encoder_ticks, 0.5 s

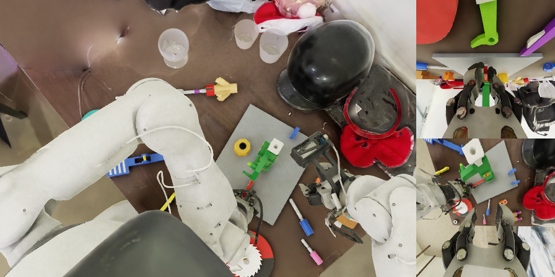R joints 29 -50 -28 -95 16 -29 56, 417 -94 235, -6 43 -90, 97 -20 -16, 42. L joints -6 -99 40 -98 55 -39 -63, 318 -15 33, 46 10 -88, -22 98 -1, 7. Camera 203 -3 1264, 13 12 -98, 69 -72 0
2380,1478,1729,970,2234,1717,2686,42,1981,920,2503,931,2670,1609,1333,7

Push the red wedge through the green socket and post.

2380,1478,1729,970,2234,1717,2686,42,1971,937,2511,955,2711,1592,1378,0
